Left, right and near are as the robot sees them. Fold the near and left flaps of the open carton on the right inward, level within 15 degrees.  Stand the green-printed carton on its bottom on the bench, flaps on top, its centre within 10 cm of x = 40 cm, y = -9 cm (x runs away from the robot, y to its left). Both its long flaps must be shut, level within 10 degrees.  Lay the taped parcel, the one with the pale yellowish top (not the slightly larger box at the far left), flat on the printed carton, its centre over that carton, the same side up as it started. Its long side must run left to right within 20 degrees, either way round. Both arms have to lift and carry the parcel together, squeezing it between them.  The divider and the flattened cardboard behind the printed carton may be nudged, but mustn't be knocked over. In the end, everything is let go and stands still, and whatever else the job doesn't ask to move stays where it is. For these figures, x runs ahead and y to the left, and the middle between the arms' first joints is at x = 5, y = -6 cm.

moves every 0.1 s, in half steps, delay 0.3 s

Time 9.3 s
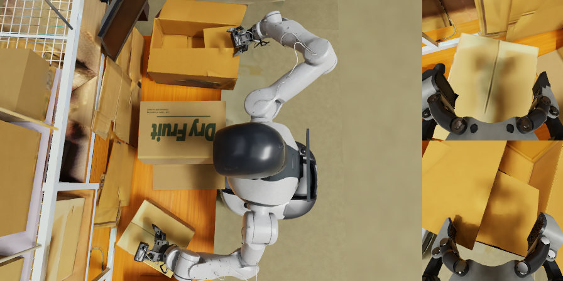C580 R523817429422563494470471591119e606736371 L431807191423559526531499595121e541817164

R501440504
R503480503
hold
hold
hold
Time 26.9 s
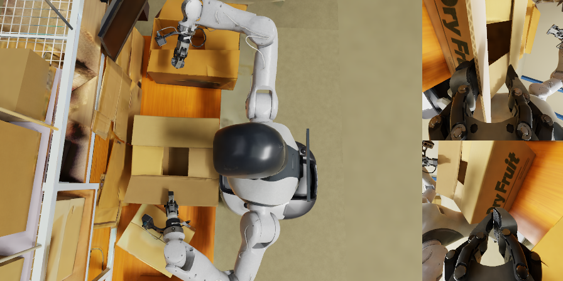C580 R463781378470554421469572562000e553737397 L461788240483556581503418557043e527789147

L500448533497500503540
L498438544494500501527
L500438553495502503521e432462524
L501444555495502503509e452420507
L503458557490502502500
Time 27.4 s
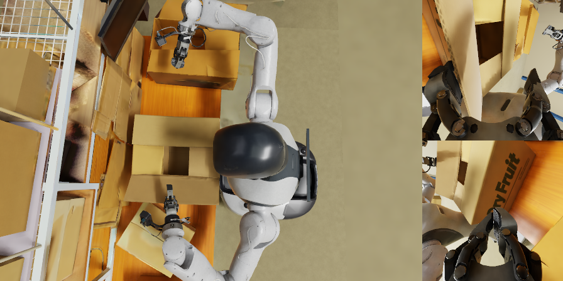C580 R463781378470554421469572562000e553737397 L461779244482558579502420560106e520783148

L501468555488500503500
L502480561488500503500
L503488565488500503500
L504500569486502501500
L504510571486502501500
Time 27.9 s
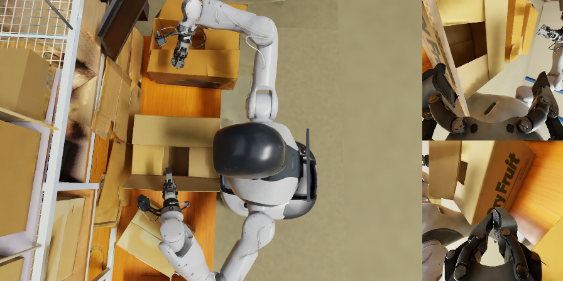C580 R463781378470554421468572562000e553737397 L461767259482562576503423564120e508766152

L504524571486500501500
L504532571484500502500
L506544568482502500500e463446562
L505552567482502500500
L504564563484500502500
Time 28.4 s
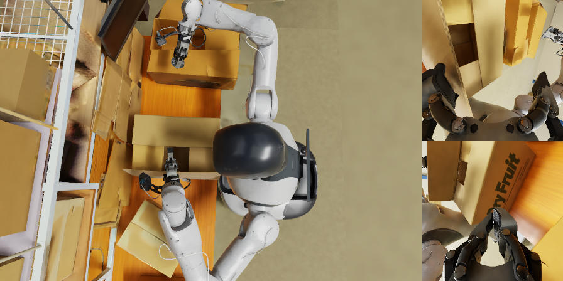C580 R463781378470554421469572562000e553737397 L462769277481570569503430572120e499749162

L505572556484500502500
L506572542487502499500e477482551
L503568532491502498500e486484538
L498562519
L502560516
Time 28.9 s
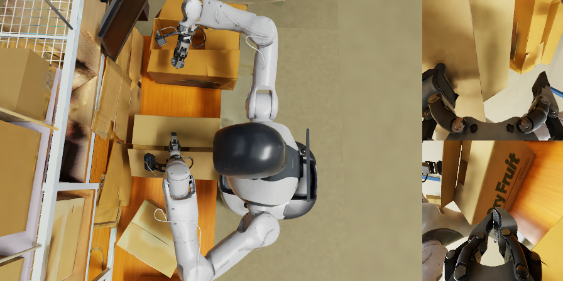C580 R463781378470554421469572562000e553737397 L462783293481578559504440580120e490742177

L494502485
L488444456e538448469
L465422430e554440450
L458436415
L453458404
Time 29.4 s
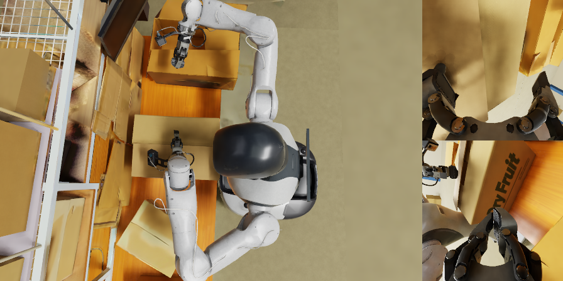C580 R463781378470554421469572562000e553737397 L463791294483580557504443582120e489740180

L452466402
L454472400e552488451
L454472400e550488458
L469484437
L486494477
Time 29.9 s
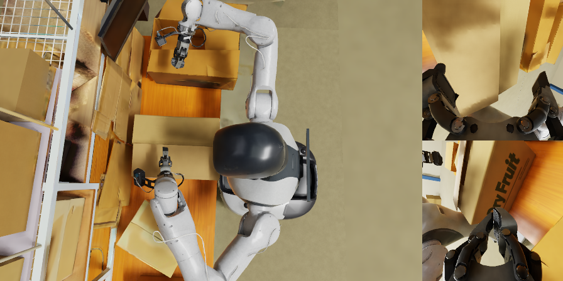C580 R463781378470554421469572562000e553737397 L453778273482580557505443582120e500733167

hold
hold
hold
R488500476505500503500 L492508473502496501500
R475500453512498506500 L484512448502494501500
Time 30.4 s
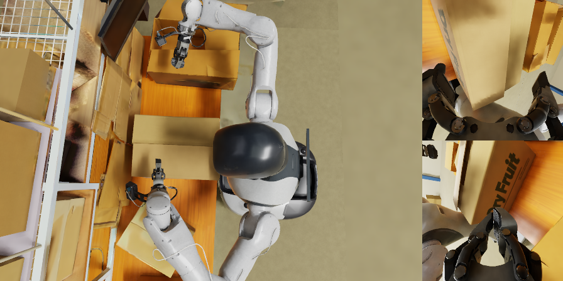C580 R463781378470554421469572562000e553736396 L449775263481580557504443582120e507732162

R465498422520494506500 L473518418504490501490
R455496404524492507500 L469520401506488501490
R453496396525492509500 L464522389506486501487
R453498396527492508500 L464522391507488503492
R457500395526492506500 L464520391507486503489
R458502393524492507500 L464522389508486500493
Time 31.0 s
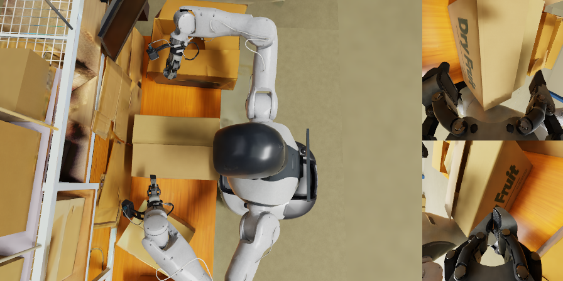C580 R453780363467562429463561570000e549728391 L443779245476577559500440580110e514738153

R462506392522490505500 L464522391508486500489
R466506391519490504500 L464524389506486501492e530542479
R470508388519490504500 L466524389507486503489e525540482
R474510387517488502500 L464524389509486502493
R477512386515488501500 L464526391506486501489
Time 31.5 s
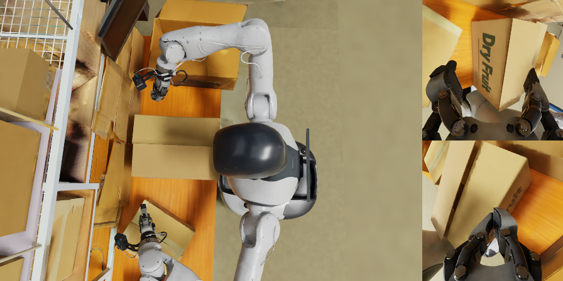C580 R441780337466572440456544578000e539715378 L434783218468573560494435576094e524747145

R479514386513488501500 L464528389506486501493
R485514384510486500500 L464536391506486501490
R488516386508486498500 L463544394506484501494
R488518386506488499500 L463558404506486499493
R489518383506488499500 L463570412506488499500
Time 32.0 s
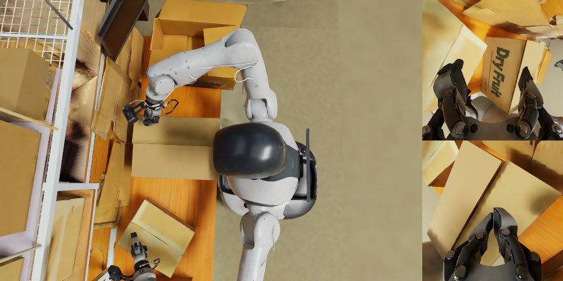C580 R435782309469578446448533579000e527709362 L425789191460568561488430570079e528753143

R492518385505486497500 L464584424506490499500e465526510
R493518384505486497500 L464594433504488499500e458532514
R492518385507488496500e458516415 L464602443506490499500
R493518382508488498500e459522411 L464602445506490499500
R491520383506486499500 L482568465501494496500
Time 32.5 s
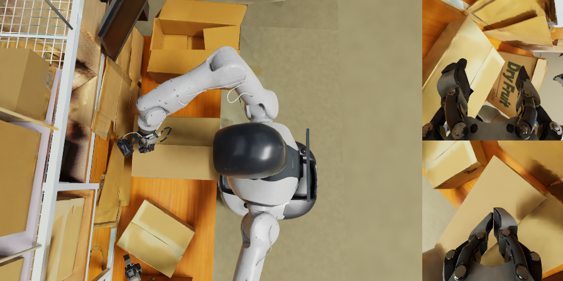C580 R431785280476581447440531574000e515710345 L415804169452564560483426565071e522756144

R493520384505486497500 L497530488
R493520384505488497500
R495520380506486499500
R504530386508486500500
R513542388513486501500
